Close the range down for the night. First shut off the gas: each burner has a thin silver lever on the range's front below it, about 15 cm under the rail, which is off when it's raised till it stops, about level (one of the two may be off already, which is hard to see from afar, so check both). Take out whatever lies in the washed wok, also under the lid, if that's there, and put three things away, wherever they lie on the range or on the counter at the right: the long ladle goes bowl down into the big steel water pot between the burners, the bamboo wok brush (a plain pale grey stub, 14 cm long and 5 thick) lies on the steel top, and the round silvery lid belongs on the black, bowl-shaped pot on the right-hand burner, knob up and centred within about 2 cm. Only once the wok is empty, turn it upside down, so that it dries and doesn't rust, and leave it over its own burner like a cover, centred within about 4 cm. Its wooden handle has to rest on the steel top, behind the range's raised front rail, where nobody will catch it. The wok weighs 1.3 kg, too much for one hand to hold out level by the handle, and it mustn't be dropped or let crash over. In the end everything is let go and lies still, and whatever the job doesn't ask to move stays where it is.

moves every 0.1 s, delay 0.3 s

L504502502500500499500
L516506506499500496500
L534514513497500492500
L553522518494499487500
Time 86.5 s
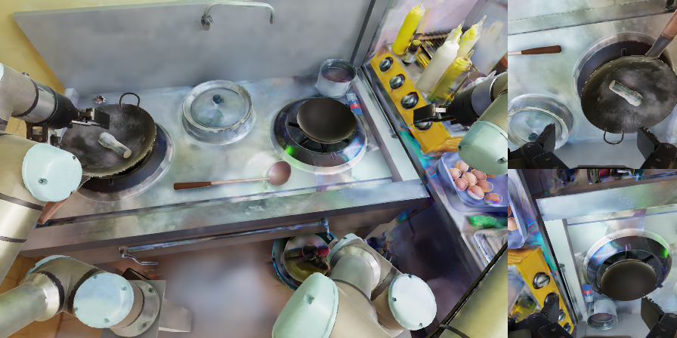C559 R614631366501586551400502499088 L401637365500589546400500500088

L570530520492499484500
L585535518489498481500
L598541512486498480500
L608545504482497479500
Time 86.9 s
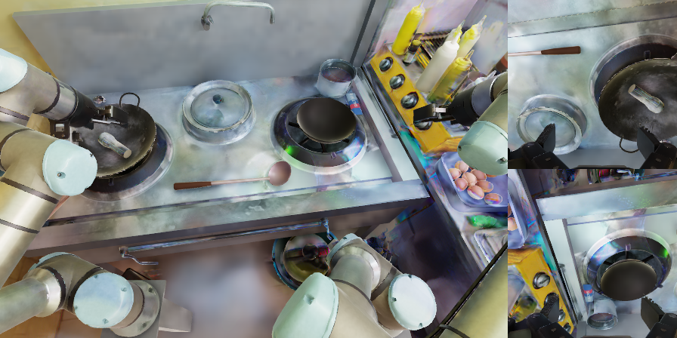C559 R614631366501586551400502499088 L414642369510590542401511499088

L615548492479497479500
L617549479475497481500
L616550465472497483500
L612549452469497486500
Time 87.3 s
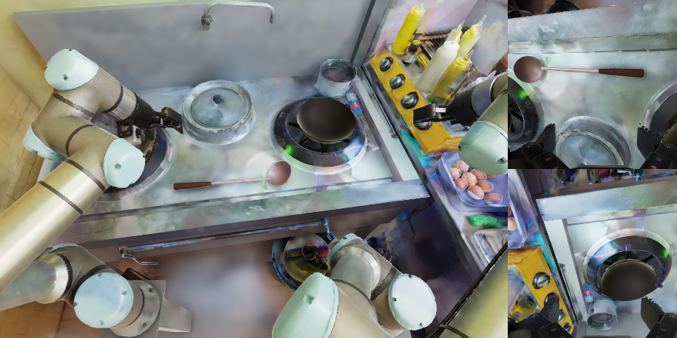C559 R614631366501586551400502499088 L449657372532591525406535492088

L605548440467497489500
L594545431467497493500
L582542425467498497500
L568537423468499500500
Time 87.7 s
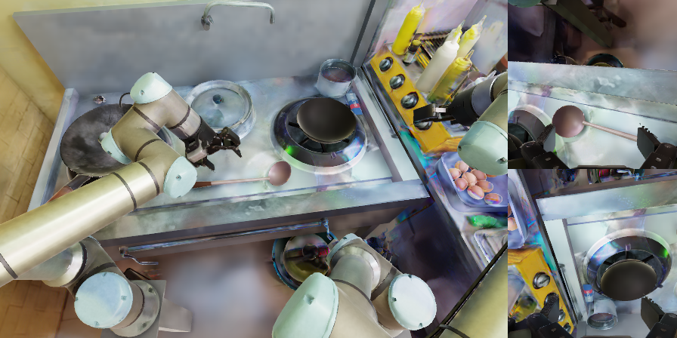C559 R614631366501586551400502499088 L490675358549587495415546473088

L556533424470499502500
L544528429473500504500
L533523436477500506500
L523518447481501506500
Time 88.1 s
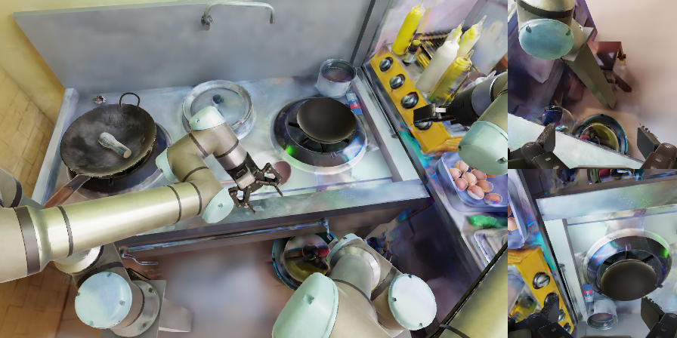C559 R614631366501586551400502499088 L518689331552576462418534454088

L515513459486500505500
L508508475491500503500
L503504489496500501500
L500501497
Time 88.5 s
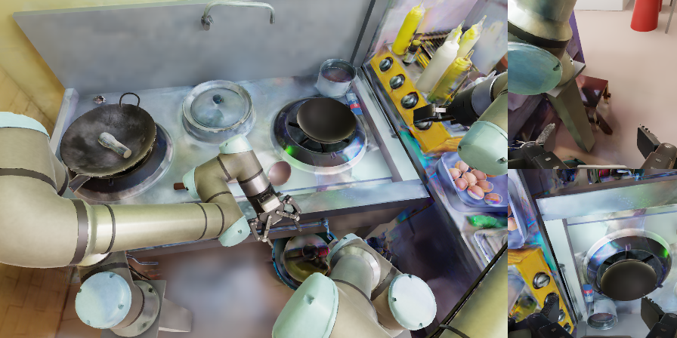C559 R614631366501586551400502499088 L529697308547567442416514448088

L500501500
hold
hold
hold
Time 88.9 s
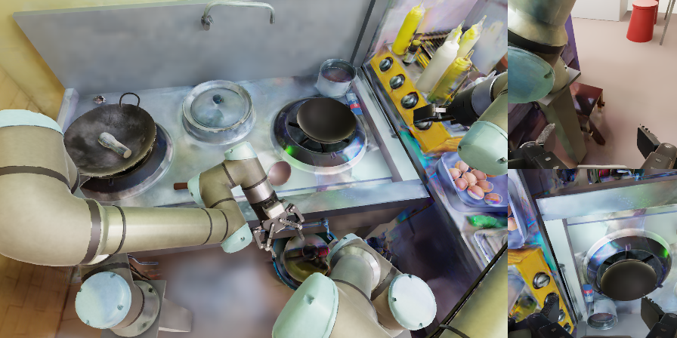C559 R614631366501586551400502499088 L531698304546564439416510447088

hold
L502502501501500500500
L508509505504502499500
L517520510510504497500
L527531516515506495500
L534541521520507494500
L542549525524508493500
L548556528528509492500
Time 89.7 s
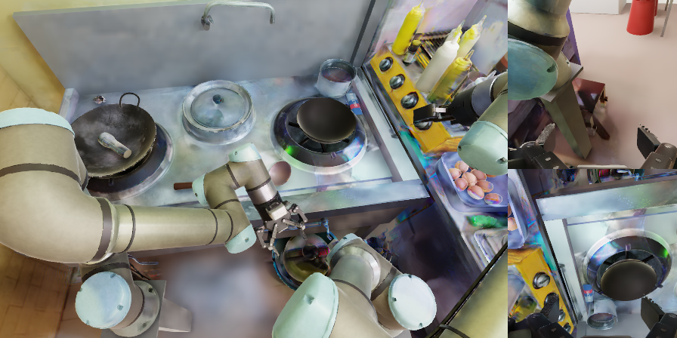C559 R614631366501586551400502499088 L534703306546567442414516451088

L553561531530510490500
L556565533532511490500
L557566532534511490500
L556566530536511490500
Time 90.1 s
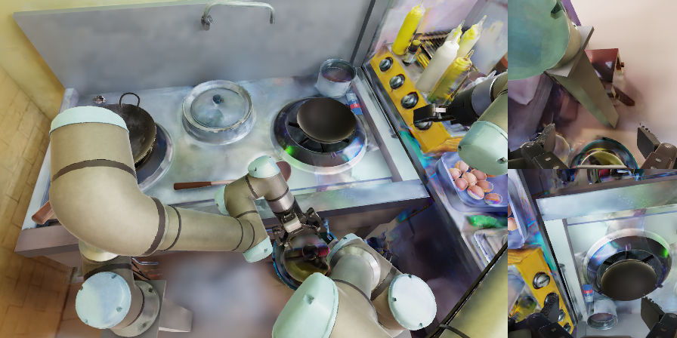C559 R614631366501586551400502499088 L550721315548578459413537468088

L553565528537510490500
L548562525536509491500
L541559522535507491500
L532555518534505492500
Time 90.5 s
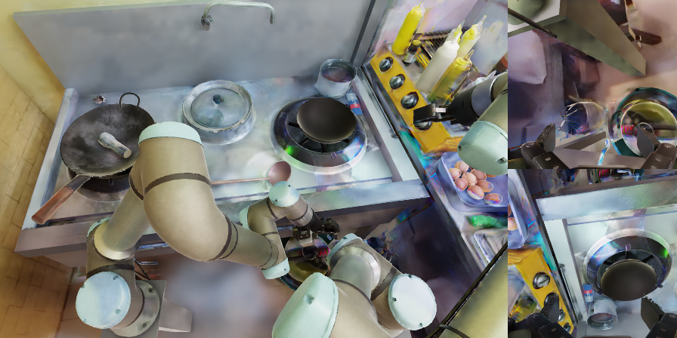C559 R614631366501586551400502499088 L570744326556582487417556500088

L522550515533504492500
L513545511531502494500
L504540509528501494500
L497535506525500495500
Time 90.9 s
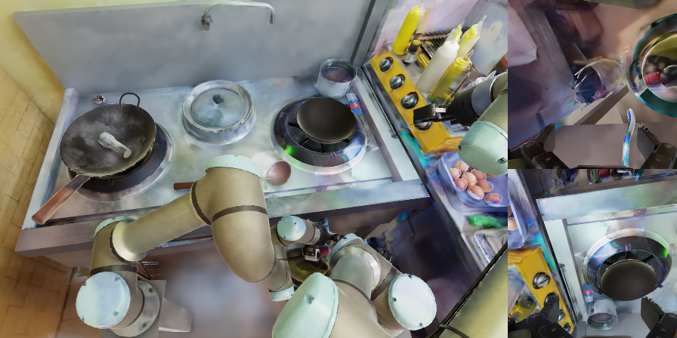C559 R614631366501586551400502499088 L584765334566573517426559533088

L491529505522499496500
L488524503518498497500
L487519502514498497500
L489515502510499498500
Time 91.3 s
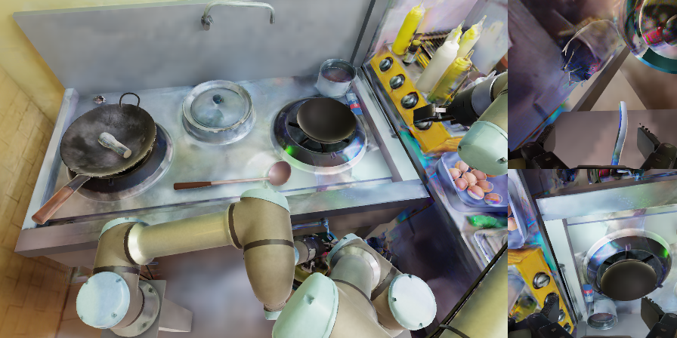C559 R614631366501586551400502499088 L586779337572558539431550552088

L493509501507499499500
L497504500
hold
hold
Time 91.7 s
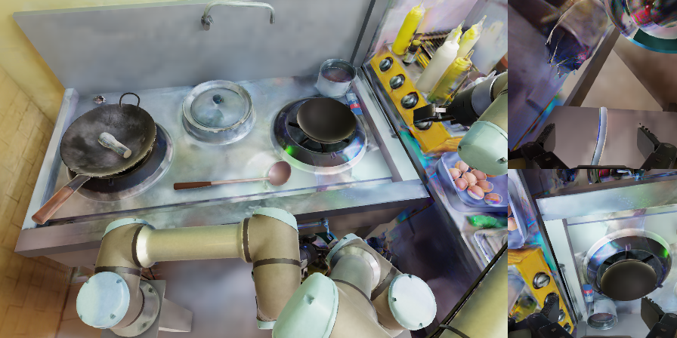C559 R614631366501586551400502499088 L582785338573548549432543559088

hold
hold
L504503504498496498460
L507507507496492497460
L510509510495489496460
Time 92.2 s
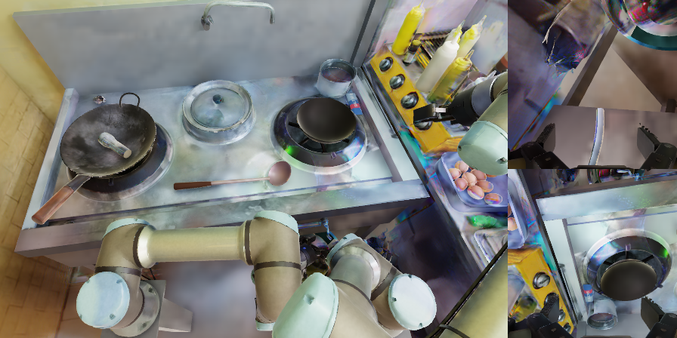C559 R614631366501586551400502499088 L581786338572547551431542559088

L507508507497492497460
L508507507497492497476
L508509508496491497484
L510509510495489496494
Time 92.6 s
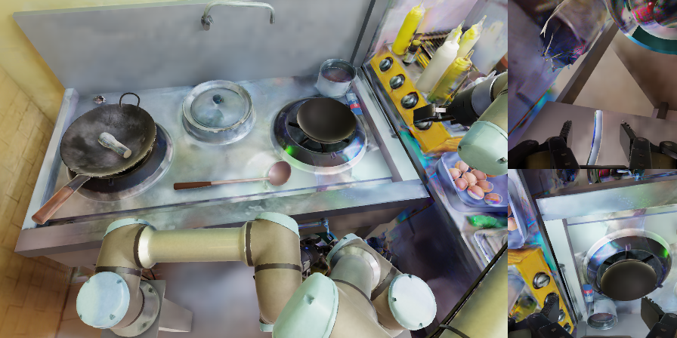C559 R614631366501586551400502499088 L584788340569547555428547551051

L507508508496492496500
L507507507497492497500
L508508508496491497500
L510509510496489496500
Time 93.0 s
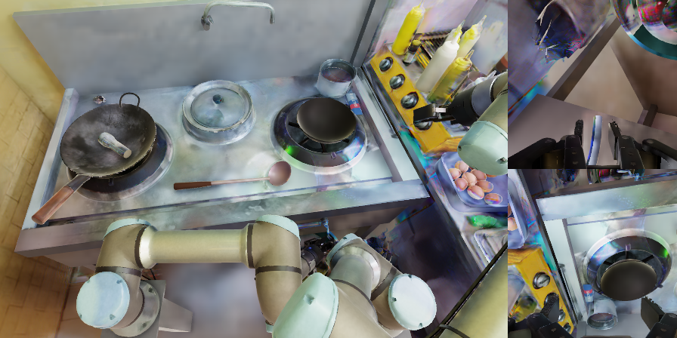C559 R614631366501586551400502499088 L587791343565547560425552540030

L508508507496491496500
L508502503498495497500
L509496500
L512493500499499496500
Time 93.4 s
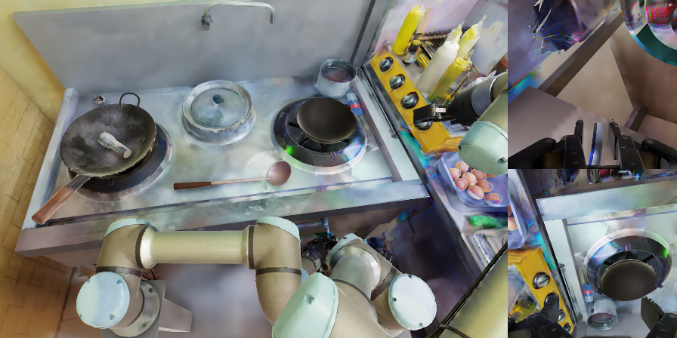C559 R614631366501586551400502499088 L590794346560547565423557529030

L514492502498498493500
L515492503498498491500
L514492503498498491500
L513492503498499492500
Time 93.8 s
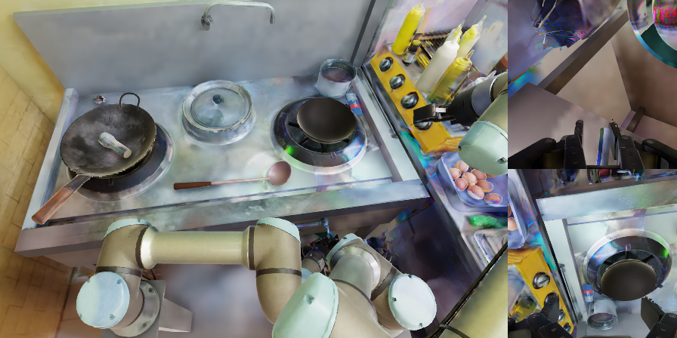C559 R614631366501586551400502499088 L593793346559546566424560525030

L513492503497498491500
L513492503497499492500
L513492503497498492500
L512492503497499492500
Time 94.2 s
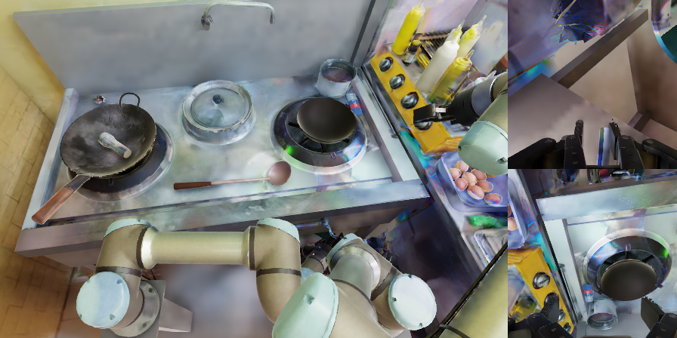C559 R614631366501586551400502499088 L598791347562542567430568522030

L512491503497499492500
L511491503498499492500
L511490503498499492500
L511490503497499492500
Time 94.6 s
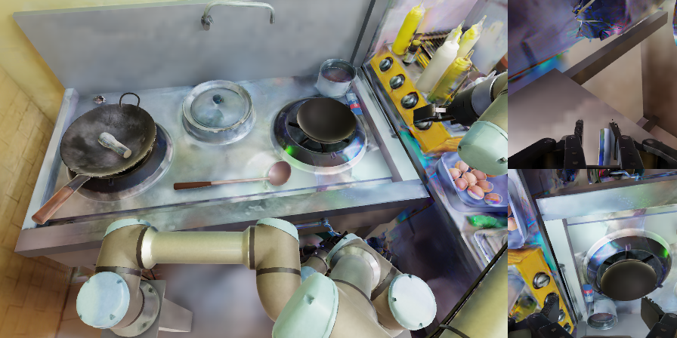C559 R614631366501586551400502499088 L602788348565538566437576518030

L511490503497499492500
L510489503497499492500
L510488503497499492500
L509488503497500492500
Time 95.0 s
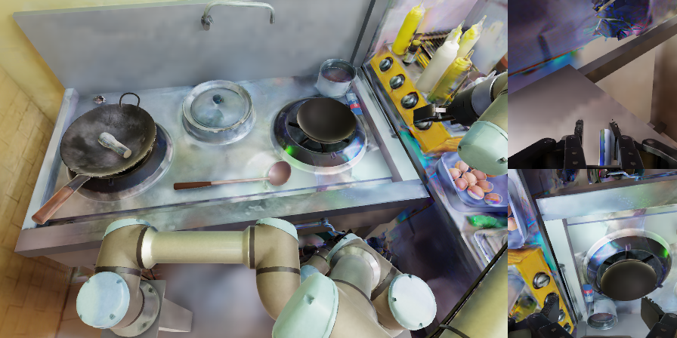C559 R614631366501586551400502499088 L606785349567534566445582515030

L510487503497499492500
L509487503497499492500
L508488503497499492500
L508487503497500492500
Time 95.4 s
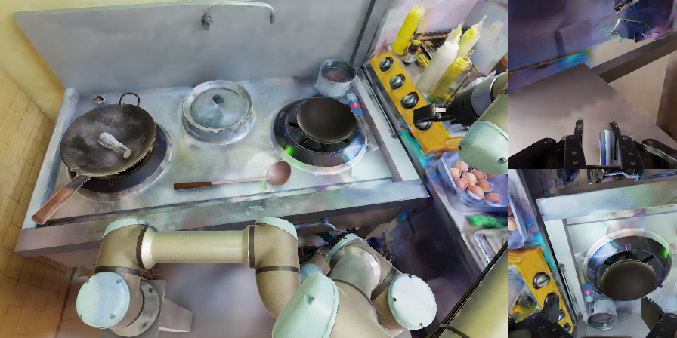C559 R614631366501586551400502499088 L610781350570530565453587511030

L508487503497500492500
L508487503497500492500
L508485503497500492500
L507486503497500492500
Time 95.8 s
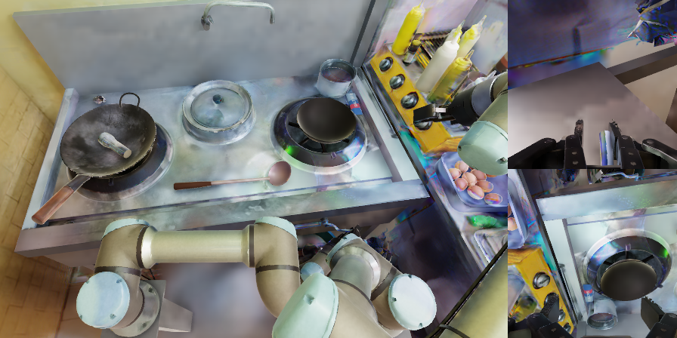C559 R614631366501586551400502499088 L613777350572525565461592507030

L506486503497500493500
L507483503497500492500
L506484503497500492500
L505486503498500494500
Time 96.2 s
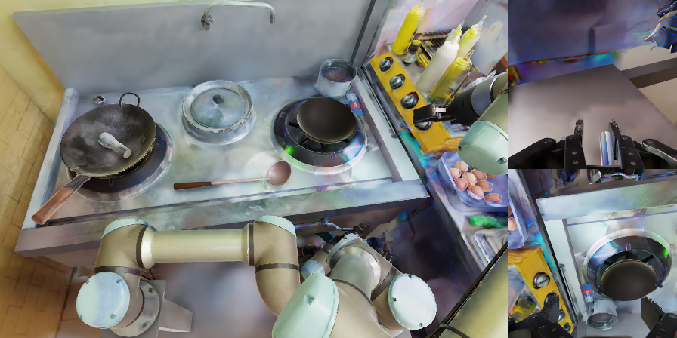C559 R614631366501586551400502499088 L615772351574521564470595504030

L503490503499500497500
L502493502
L501493502
L501493502
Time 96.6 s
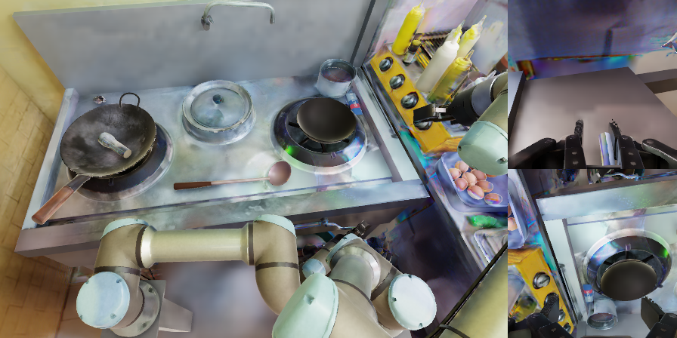C559 R614631366501586551400502499088 L617768351576517563477597501030

L501493502
L498493498498502498536
L494493493497505497536
L500500500500500500535
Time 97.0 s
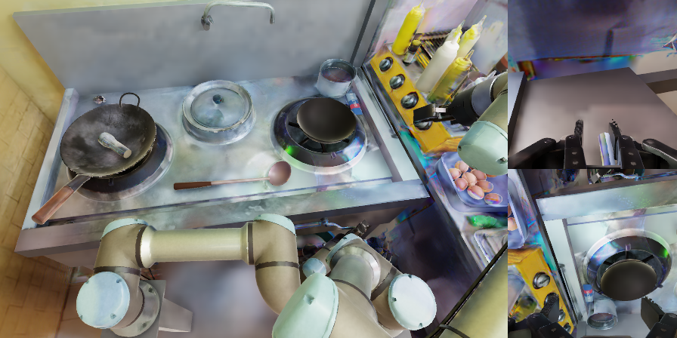C559 R614631366501586551400502499088 L617768351576518563477597501030

L500500500500500500522
L506501505502497501510
hold
hold
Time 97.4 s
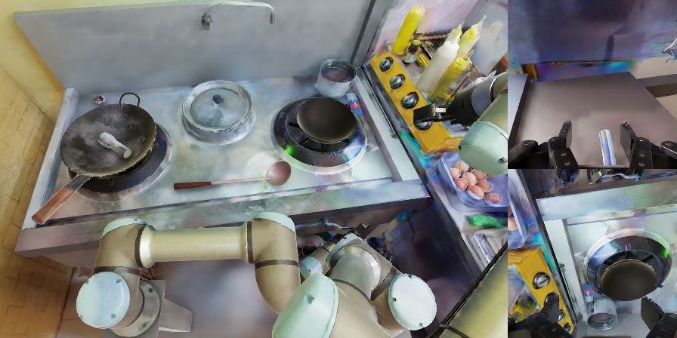C559 R614631366501586551400502499088 L616767350577518561478597500061

L496499496498503499500
L492498491496505498500
L490496489495507496500
L491495491496506497500
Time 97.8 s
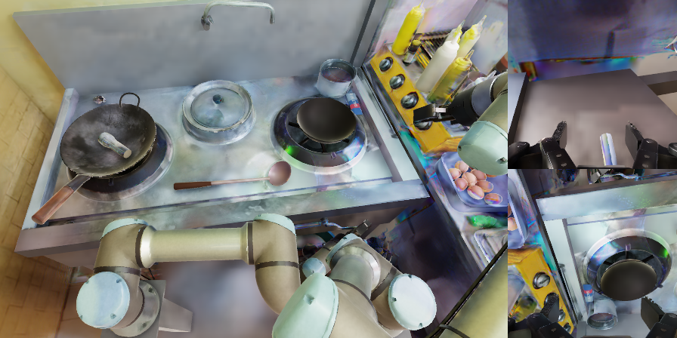C559 R614631366501586551400502499088 L617767351577518562477597500066

L495496495498503498500
L495497495498503499500
L495497495497503498500
L494497492497505498500
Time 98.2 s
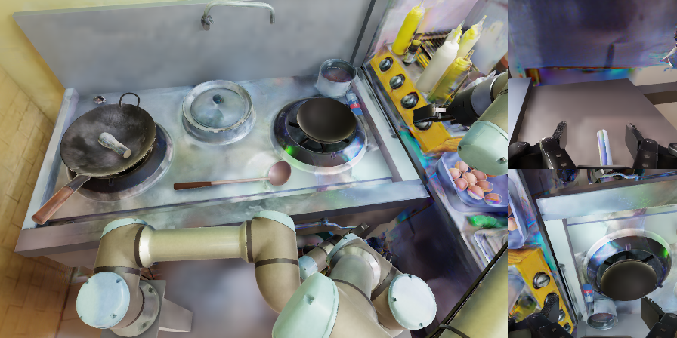C559 R614631366501586551400502499088 L614767347582518555480598497066

L494497494497503498500
L495498494498503498500
L495498495498503498500
L496497495498503498500
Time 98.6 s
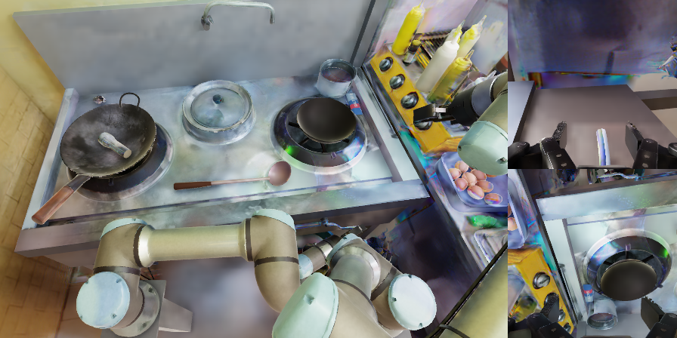C559 R614631366501586551400502499088 L612766345584519551482598495066

L497498498
L497494496498503498500
L495491493497504498500
L493488490496506497500
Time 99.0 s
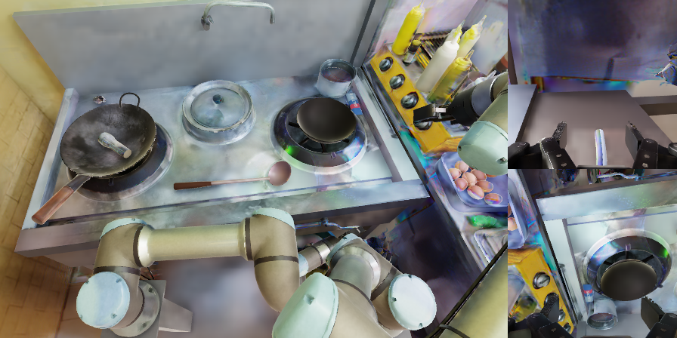C559 R614631366501586551400502499088 L610766343586518547483598493066

L495490493497504498500
L497494497
L499497500
L500498501
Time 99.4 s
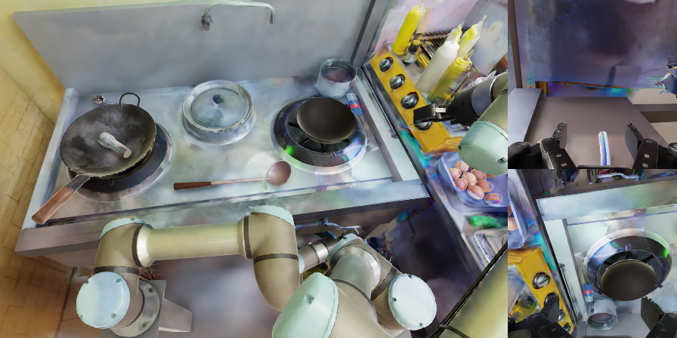C559 R614631366501586551400502499088 L608764340589518542485598490066

L500498501
L500498501
hold
hold
hold
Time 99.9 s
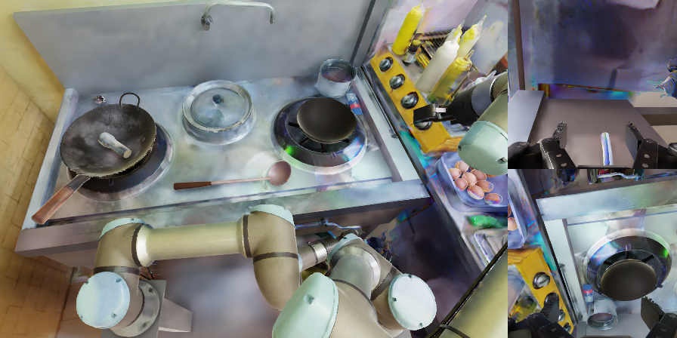C559 R614631366501586551400502499088 L608763339590518541485598490066

hold
L499496500
L496483498502503500500
L491465495503506501500
L483447492506510501500
L474432489507512501500
L464422485509514500500
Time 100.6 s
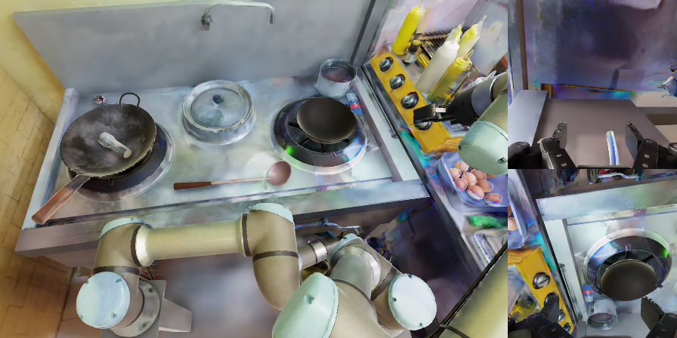C559 R614631366501586551400502499088 L607759339590517539485598491066

L454415481509516500500
L444413476510517499500
L435414473511517498500
L430420469512516498500
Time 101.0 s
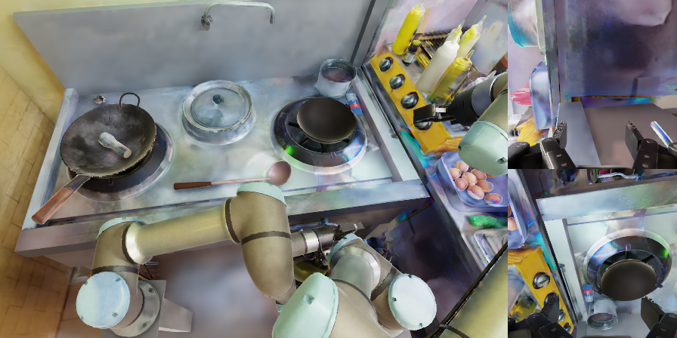C559 R614631366501586551400502499088 L597735335595515526484599502066

L428428468512514498500
L430438468510513497500
L437450471509511497500
L450464477507509498500
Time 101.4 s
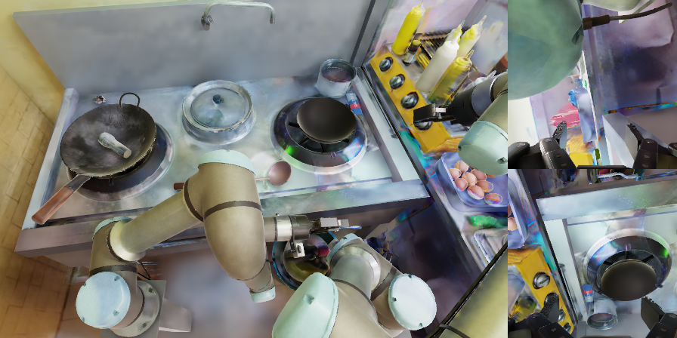C559 R614631366501586551400502499088 L573705326599511508488598519066

L468478485505505499500
L486490493502502499500
L497498498
hold
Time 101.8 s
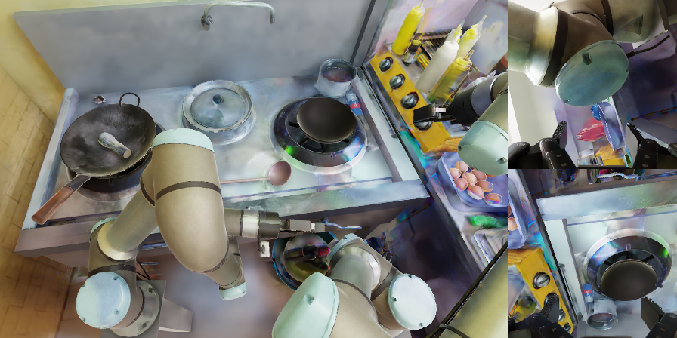C559 R614631366501586551400502499088 L552688317600507496494595530066

hold
hold
hold
L502501502
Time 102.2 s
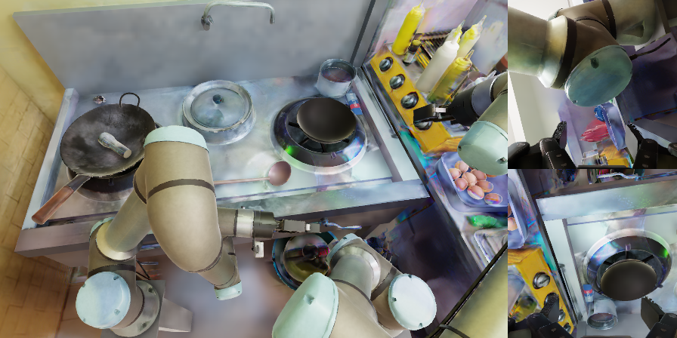C559 R614631366501586551400502499088 L549686316600506495495595531066

L504503509501499502500
L506507522503496504500
L508510535505493506500
L510512548507491507500
L510514558508489509500
L508516569509488511500
L504518578509486513500
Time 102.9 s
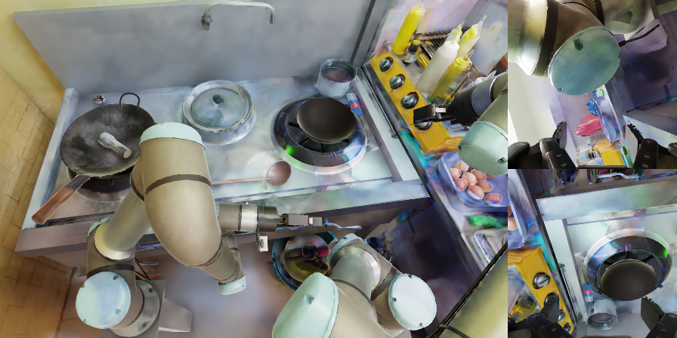C559 R614631366501586551400502499088 L552689324599512501489593534066

L499518587509486515500
L492518593510486516500
L484517599510486518500
L475517602509486520500
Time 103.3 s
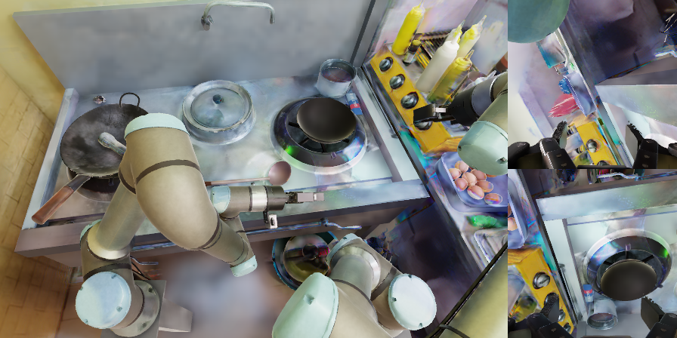C559 R614631366501586551400502499088 L555696349595525518470586541066

L465516603508486522500
L455513603507487522500
L445511600506488523500
L437508595505489523500
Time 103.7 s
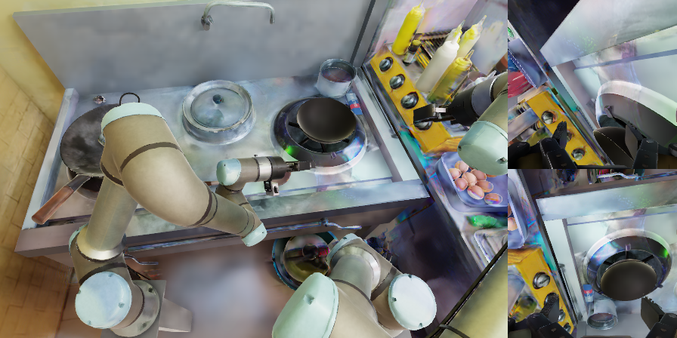C559 R614631366501586551400502499088 L550702384583542537444571544066

L428505589503490524500
L423502582502491523500
L418499573500492523500
L417497563499494521500
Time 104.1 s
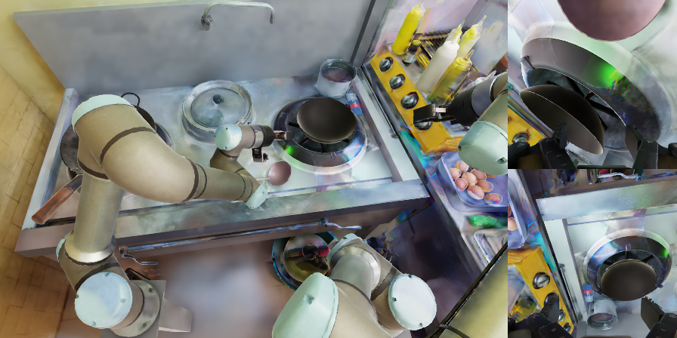C559 R614631366501586551400502499088 L531707420561560552421548538066

L416495554497495520500
L419494545496495518500
L423492537496496517500
L430492529496497515500
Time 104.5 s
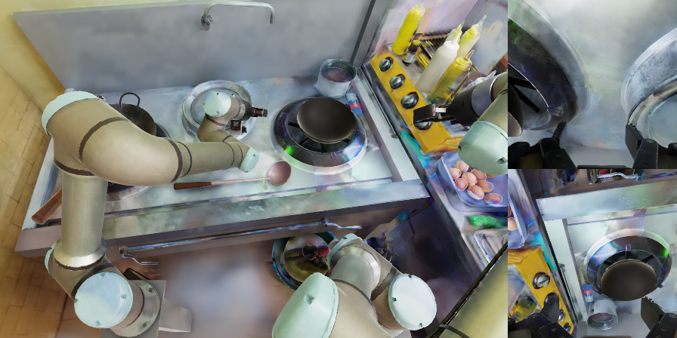C559 R614631366501586551400502499088 L503707446537573557408523531066

L439492522496498512500
L450493515497498509500
L463493510498499507500
L477495506499499504500
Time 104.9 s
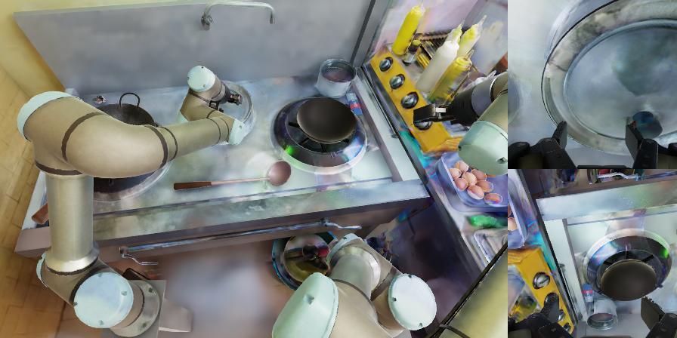C559 R614631366501586551400502499088 L477705460519582554404505526066

L489497503
L496498501
L499498500
hold
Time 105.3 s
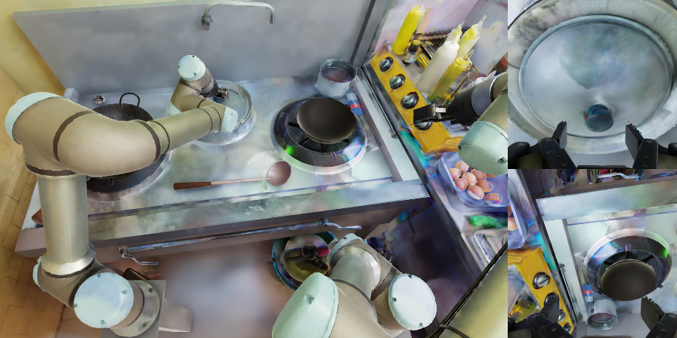C559 R614631366501586551400502499088 L465704464511584552403497524066

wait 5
R499501501
R497503506500497499500
R492507512500494497500
R487513519500489495500
R480517525500487494500
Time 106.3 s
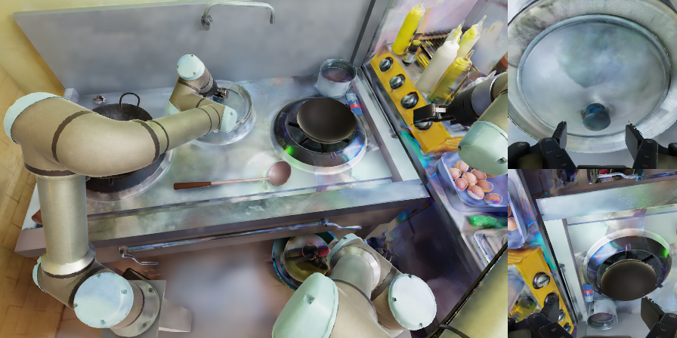C559 R614631366501586551400502499088 L464703464511584553403498524066

R472521531500484493500
R463525535500482492500
R453529536501479491500
R442533536501477490500
